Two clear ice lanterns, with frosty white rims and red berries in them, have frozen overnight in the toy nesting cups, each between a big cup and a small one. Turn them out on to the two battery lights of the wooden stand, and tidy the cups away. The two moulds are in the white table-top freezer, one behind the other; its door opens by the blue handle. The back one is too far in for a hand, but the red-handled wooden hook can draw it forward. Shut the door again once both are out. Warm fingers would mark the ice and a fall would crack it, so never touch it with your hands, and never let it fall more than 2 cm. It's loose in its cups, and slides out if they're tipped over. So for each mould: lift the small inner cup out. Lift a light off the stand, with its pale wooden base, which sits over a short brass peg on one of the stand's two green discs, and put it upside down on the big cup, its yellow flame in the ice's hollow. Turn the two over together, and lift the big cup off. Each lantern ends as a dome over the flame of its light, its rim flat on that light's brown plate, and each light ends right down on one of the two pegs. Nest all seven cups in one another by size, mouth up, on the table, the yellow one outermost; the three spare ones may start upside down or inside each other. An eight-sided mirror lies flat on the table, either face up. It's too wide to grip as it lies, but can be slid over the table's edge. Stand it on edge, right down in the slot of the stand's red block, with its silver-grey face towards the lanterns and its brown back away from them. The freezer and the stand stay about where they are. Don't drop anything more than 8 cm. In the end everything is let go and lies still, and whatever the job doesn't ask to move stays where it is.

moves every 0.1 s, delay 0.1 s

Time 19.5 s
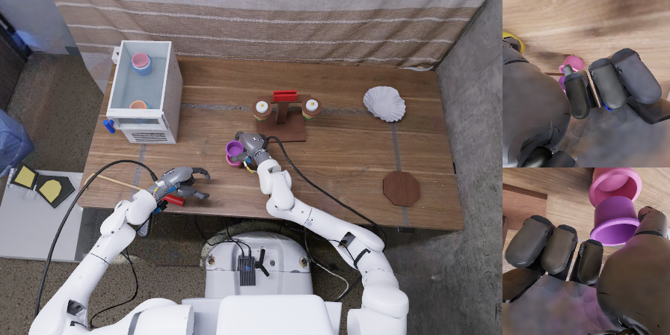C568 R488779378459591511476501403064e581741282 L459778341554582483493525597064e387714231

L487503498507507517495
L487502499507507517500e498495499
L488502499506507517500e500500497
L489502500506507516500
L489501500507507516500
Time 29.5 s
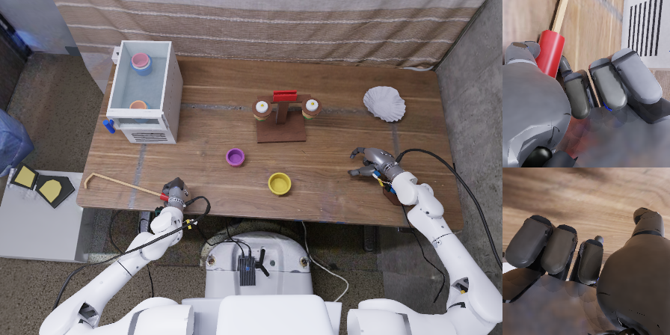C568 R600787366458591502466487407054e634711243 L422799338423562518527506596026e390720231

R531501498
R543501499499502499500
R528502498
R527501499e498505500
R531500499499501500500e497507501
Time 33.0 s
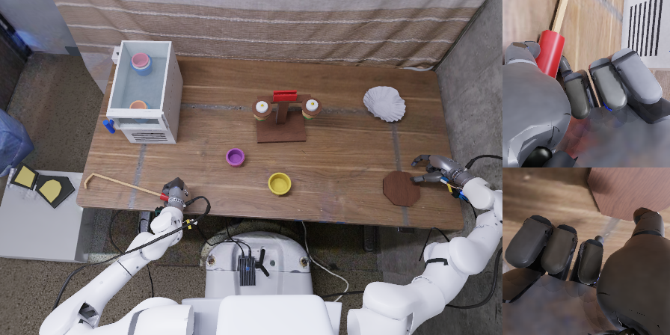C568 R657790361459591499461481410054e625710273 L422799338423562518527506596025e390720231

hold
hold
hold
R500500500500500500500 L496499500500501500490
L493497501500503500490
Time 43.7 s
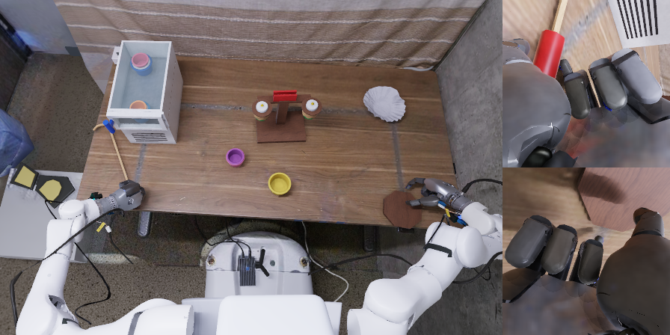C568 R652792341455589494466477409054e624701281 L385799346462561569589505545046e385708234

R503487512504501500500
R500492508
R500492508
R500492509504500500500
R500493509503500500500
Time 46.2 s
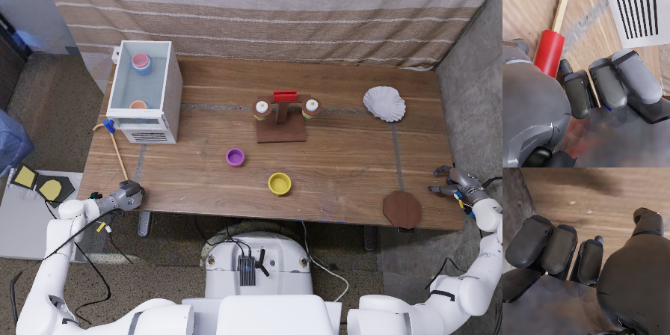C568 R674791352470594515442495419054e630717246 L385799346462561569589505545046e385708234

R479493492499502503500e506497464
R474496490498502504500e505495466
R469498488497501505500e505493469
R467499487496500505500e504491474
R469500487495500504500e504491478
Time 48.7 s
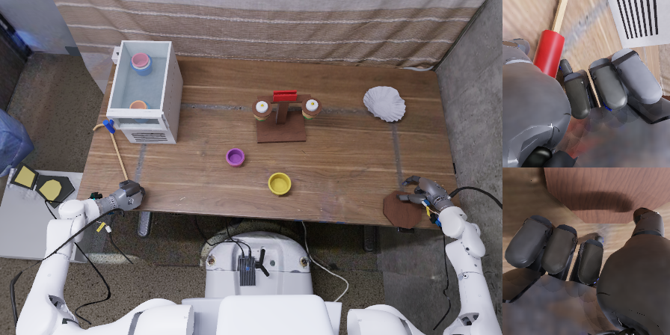C568 R647799344459591510438481424054e631716224 L385799346462561569589505545046e385708234

R499504499
R498502493
R497502486
R497502482
R497502481
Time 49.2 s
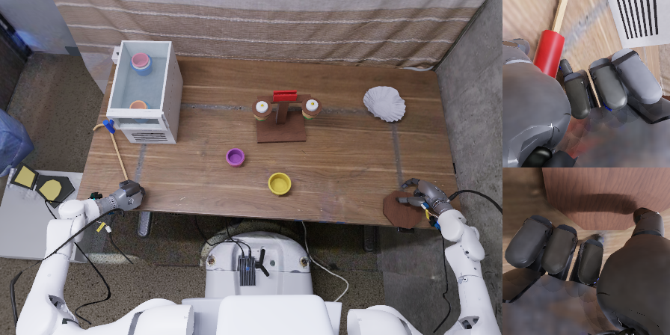C568 R645799340459590511438481424054e630716221 L385799346462561569589505545046e385708234

R497502482
R498502483
R498502485
R499503490
R499502492
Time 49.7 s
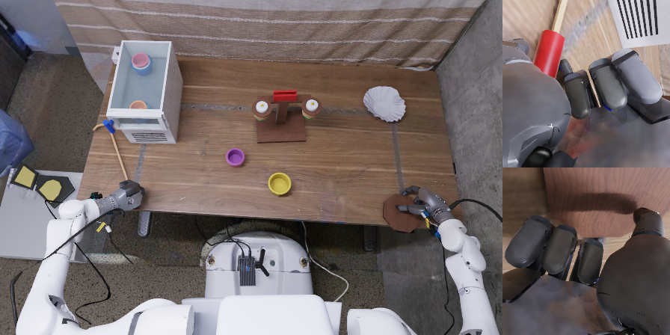C568 R645799334459590511438481424054e630715215 L385799346462561569589505545046e385708234

R499502491
R498502490
R498502490
R498502490
R498503493
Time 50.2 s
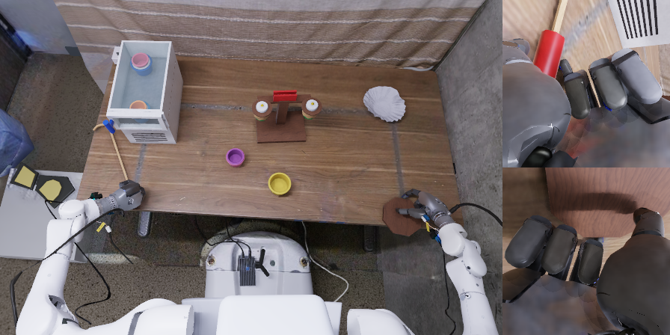C568 R644799330459590511438481424054e629714212 L385799346462561569589505545046e385708234

R499502496
R499502497
R499502497
R499502498
R499502498
R499502498
R499502498
R499502498
R499502499
R499502499
R499502499
R500502499
R500502499
R500502499
hold
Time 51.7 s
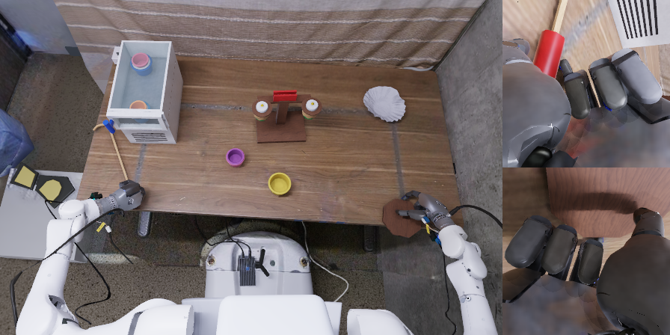C568 R644799330459590511438481424054e629714211 L385799346462561569589505545046e385707233

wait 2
R500496503 L501490499
R501491507 L502480497
R501475505 L503468495
R501460503501501500500 L504463492
R504465500502506505500 L512464494500500499500
R505479495501509509500 L519467496500500496500
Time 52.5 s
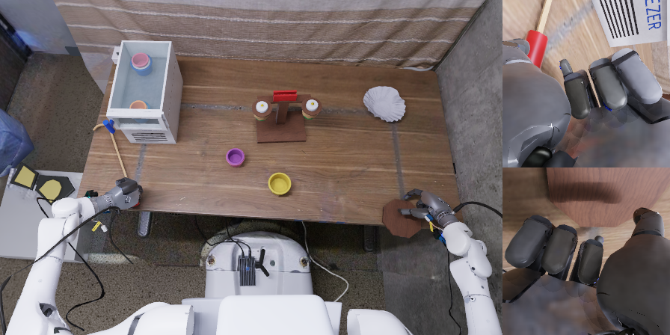C568 R643790329455589510437477426054e629712209 L388785344462562569589505545046e384703228

R506491493500509508500 L519475497500500496500
R506491495501508507500 L523481500500500495500
R505492495501508509500 L530485502500500493500
R506493493500509509500 L534485503501500492500
R508494492500510509500 L534484504501500492500
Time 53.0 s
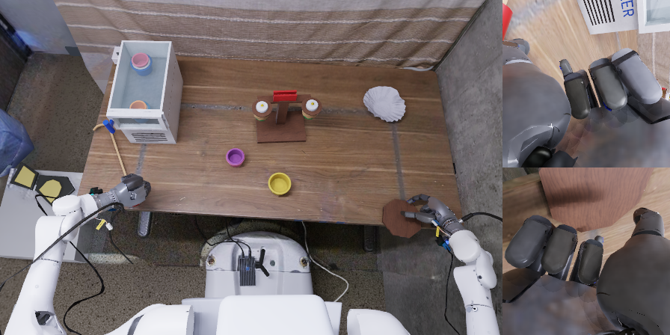C568 R644790323441579517432463438054e626714203 L403775343470566568589493546046e384702225

R507493492501510509500 L535484504500500491500
R507493492501509509500 L534484504501501492500
R506493491500509508496 L534484503501501492500e503509500
R507493491500509508500 L535485502500501492500
R507494491500509509500 L535484504501502492500
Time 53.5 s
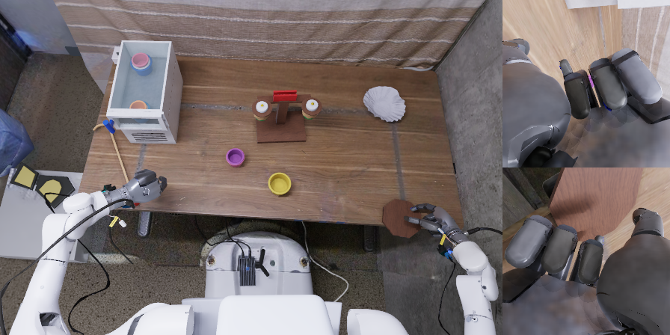C568 R645789317433570525430451448050e623715198 L418768344480570568587481545046e384705225

R507494491500510509500 L535484504501503492500
R507494490500510509500 L535486503500503492500
R507494490500509509500 L534486503500503493500
R508494490500509508500 L535485503500504493500
R508495490500509508500 L535485503501505493500
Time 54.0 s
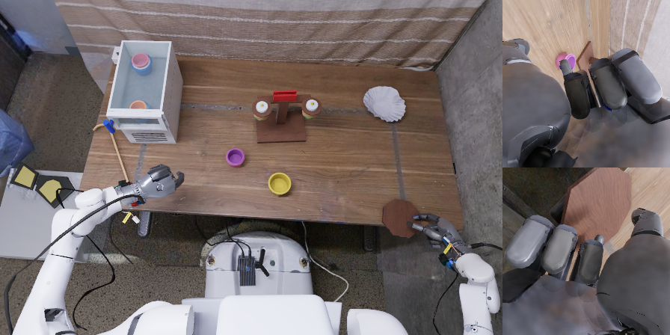C568 R646789311426558535433438460050e619717193 L435760345493572569585468541046e385706228

R507495490500509509500 L535486503501505494500
R507496491500510509500 L535485504501506494500
R507496491500510508500 L535485504501507495500e501507516
R506496491500509508500 L535485504501507495500e502509517
R507496491500509508500 L536483504501507494500
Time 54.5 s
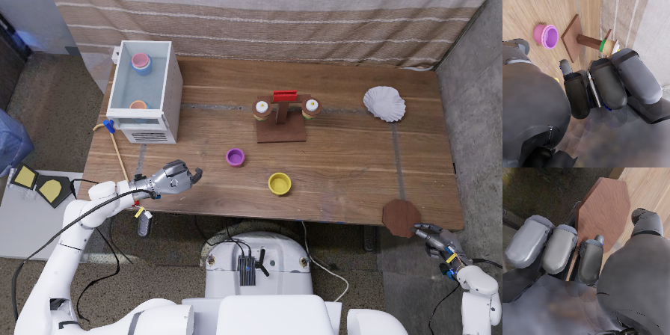C568 R646789304423544547440425471050e615719189 L454752347510571570585458531046e385708236

R507497491499510509500 L535483504501507495500
R506498491499510509500 L535484503501507496500
R506498492500509508500 L536484503501508497500e504509522
R506498492500509508500 L535485504501508497500e506513524
R506498493499509509500 L536482505502508496500
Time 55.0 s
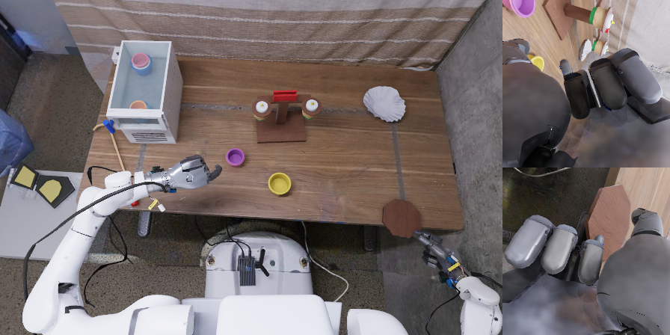C568 R647791299424532556450416481050e611720186 L469746347522570568585452522046e386710244

R506499494499510509500 L536482505502508497500
R506499495500510509500 L536483503502509497500
R506500495500510508500 L536483503502509497500
R506501497500509508500 L536482504502509498500
R505502498500509509500 L535483505502508499500
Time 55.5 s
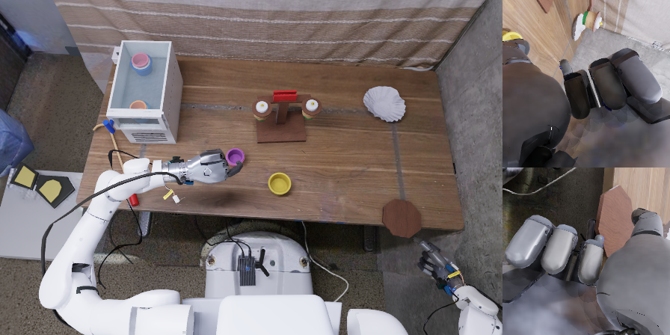C568 R646793295429521567463408489050e608723185 L486739348535567565585448508046e391714257

R505502498500510509500 L535482505503508499500
R505503498499510508500 L535483505503508499500
R505502500499509507500 L532484505502508499500
R505501501500507506500 L526487504502507499500
R505501501500506505500 L521489503502505499500
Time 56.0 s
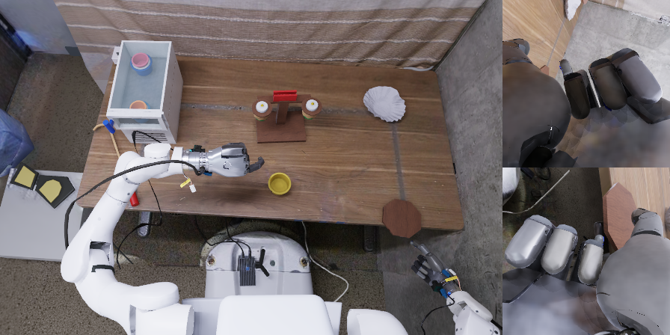C568 R645796294436511576477403495050e604726185 L502732350545564563584446495046e397718270

R505500501500504503500 L514493501501503499500
R504502503500507505500 L506497501
R503505503500510508500
R502507503499509508500
R503504504500507507500
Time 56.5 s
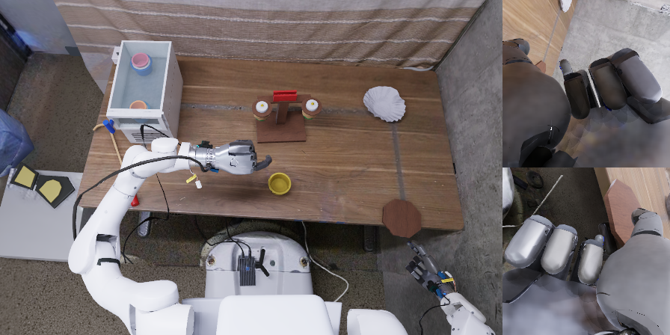C568 R644799294445504584490400499050e601730187 L506730350547563562583445492046e400718274

R504503504500507506500
R504504503500507505500
R503503504500506505500
R503502504500506505500
R505500503500504502500
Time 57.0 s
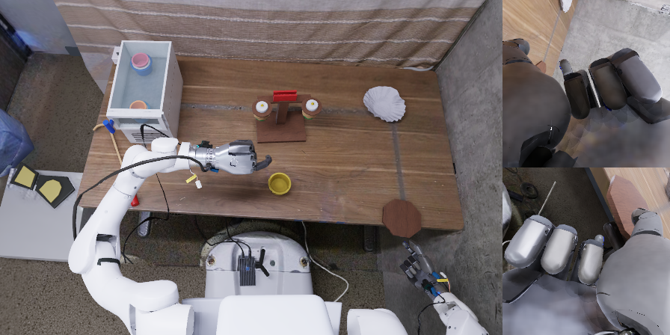C568 R643802295453500588500400500050e599733188 L506730350547563562583445492046e400718274

R506498501
R506497501
R506497501
R506497501
R506497501
R504498501
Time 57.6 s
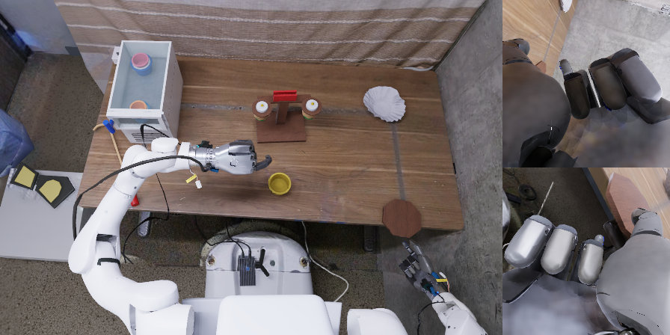C568 R644802295454500589500400500050e598734189 L506730350547563562583445492046e400718274

R503499501
R502499501
hold
hold
hold
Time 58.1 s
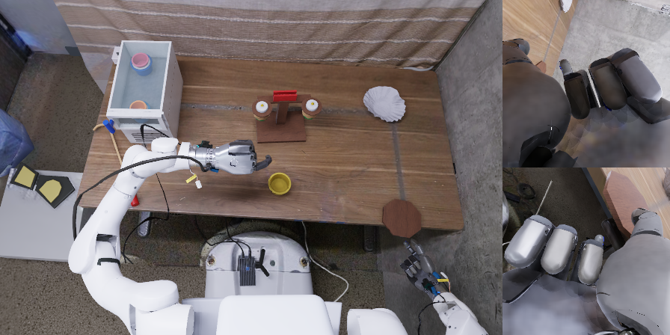C568 R645802295454500589500400500050e598735190 L506730350547563562583445492046e400718274

hold
R496500506497500498485
R493499512493499497485
R489497516493499497490
R490496516493499496500
R493497511496499498500
R496497506e503498499
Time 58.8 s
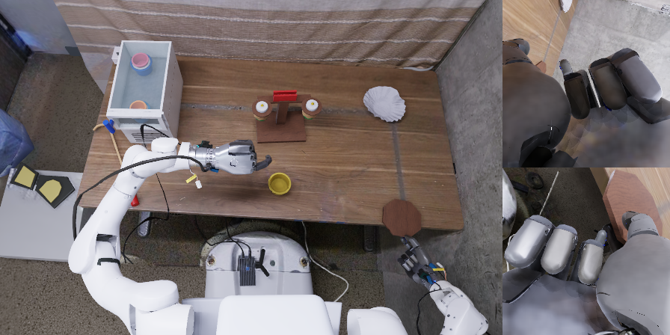C568 R641801302454512588495401511030e598737193 L506730350547563562583445492046e400718274

Re503496496
R498504500
R496504504
R496502508
R495501508
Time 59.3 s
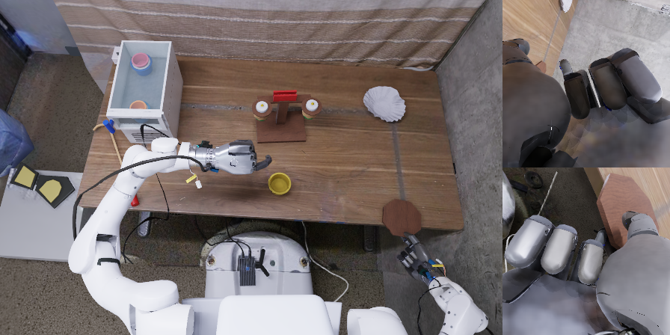C568 R641801304454512588494401511030e599737194 L506730350547563562583445492046e400718274

R496502506e506496498
R496502506e507494497
R497505503
R496505503
R497502502
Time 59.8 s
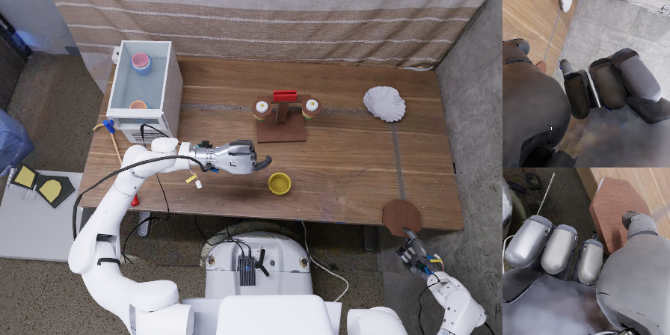C568 R641801307454512588494401511030e601736195 L506730350547563562583445492046e400718274

R497501501
R498502499500500500472
R498502500500500500472
R497502499
R498501499
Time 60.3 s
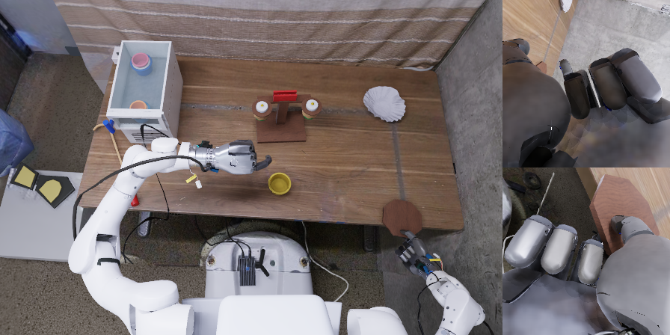C568 R640802307454512588494401511006e601737195 L506730350547563562583445492046e401718277

hold
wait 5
R500490500 L512496503498504503500
R500480501 L523491507497507506500
R491474505502498502498 L531489511498508506500
R482474510503497505498e508492496 L531493512498508506500
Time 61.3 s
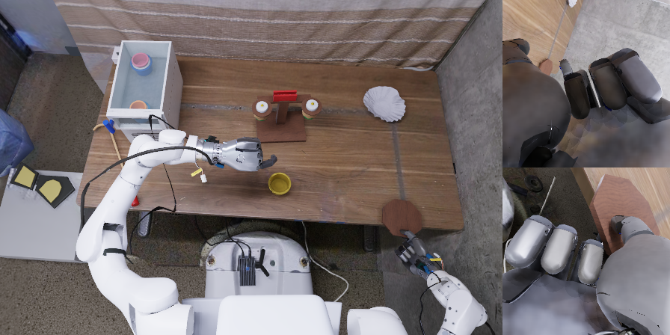C568 R638796307453511587496401511006e601736194 L512729352547568556586451488046e405716284

R485484508502498504498e510490495 L521498508499505504500e511480526
R484492506501497504498 L509497504e498483510
R474493509503496507498
R467489514504495509498
R478492510503496506498e510492498
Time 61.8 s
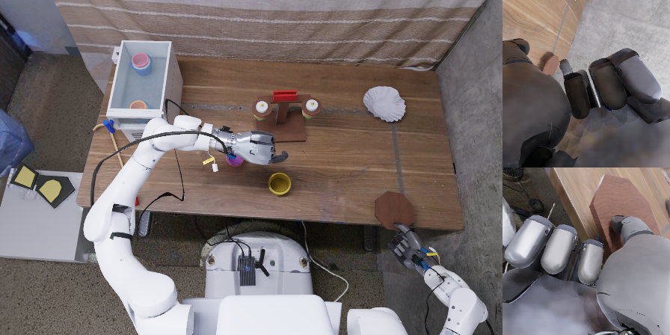C568 R625788314446499584509400504006e603734194 L518728354546570554587454485046e409710292

R478492510503496505498e513489497
R474494509502496506498 Le493491499
R466492511503495509498 Le493490499
R478492509502496506498
R478491510503496506498e508496503
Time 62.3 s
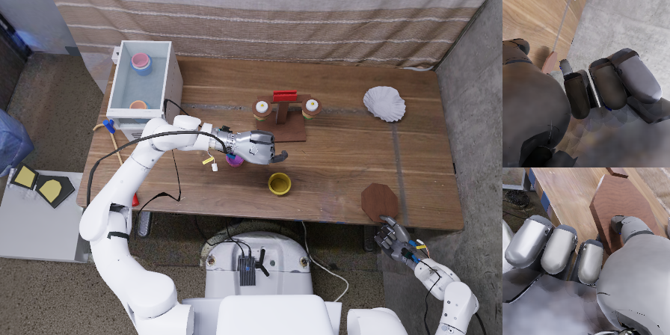C568 R613784319442488580520402499006e606733195 L517728354546570554587454485046e408708292

R473490513504496507498e509495504
R467491513503495508498
R477496507501496505498
R478492510503496505498
R472489512504496507498 Le495493500
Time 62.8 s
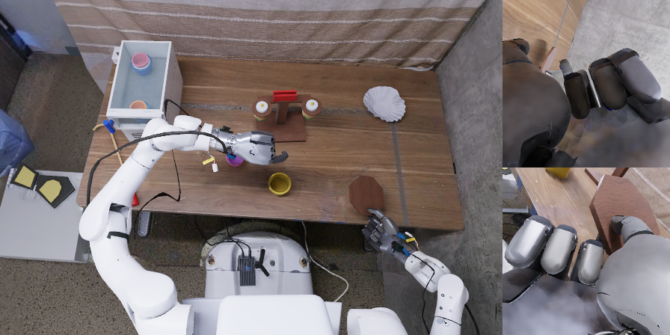C568 R602780323439478576529404496006e607734197 L518728354547570554587454485046e407708292

R466487515504495509498e505503511 Le495493500
R477491510503496506498e507499507
R478493509503496505498
R473492511503496507498
R466488515504495509498
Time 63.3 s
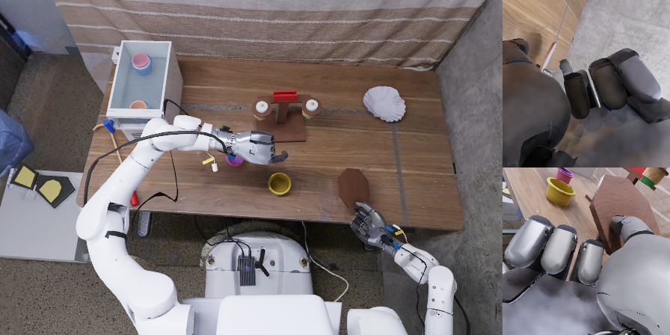C568 R589775329437466570541409493006e608736202 L518728354547570554587454485046e406706292

R477492511503496506498
R477492510503496507498
R473490512503496508498
R466487514504495509498e500507517
R477491510503497506498e502503511
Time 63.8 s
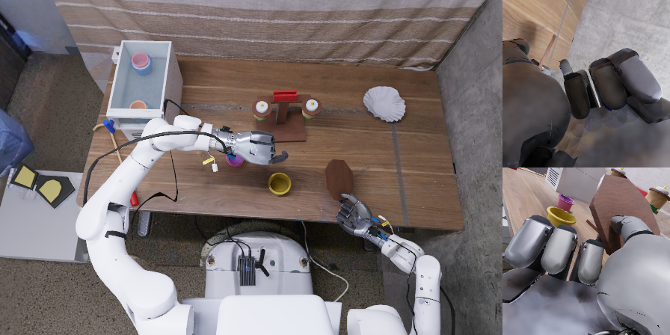C568 R575770335438453563553416490006e607740208 L518728354547570554587454485046e406706292

R478493510502496505498
R472491512503495507498
R466486515504495509498
R477492510503497506498 Le497495500
R478491510503496506498 Le497495500
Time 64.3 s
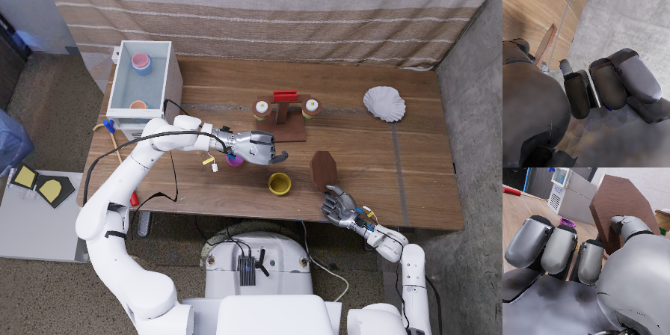C568 R562766341440443556563423490006e605744216 L518728354547570554587453485046e406706292

R473490513503496508498
R466487515504495509498
R477492509503496506498
R478491510503497506498
R473490513503496508498
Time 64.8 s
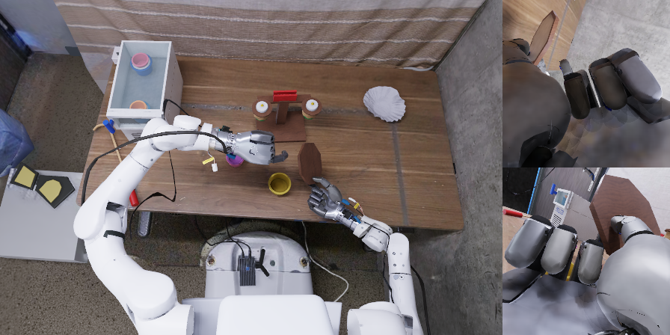C568 R551762346443434549572431490006e601747224 L518728354547570554587454485046e406705292

R467488514504495509498
R477491511503496506498
R481493509502497505498
R483493508502498504498
R483493507502498504498
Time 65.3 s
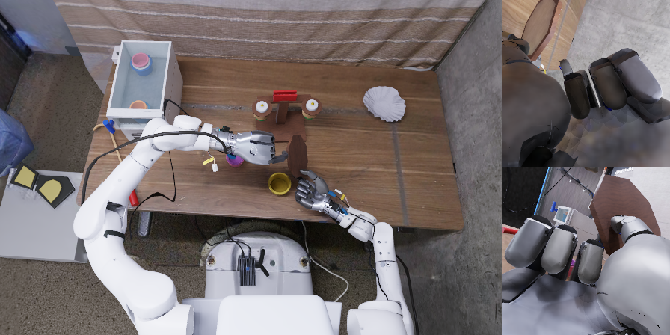C568 R539757351448426542579440491006e597750232 L518728354547570554587454485046e406705292

R487494507502498504498
R490495506501498503498
R492496505501498502498
R492497504501499502498
R492497504501499502498
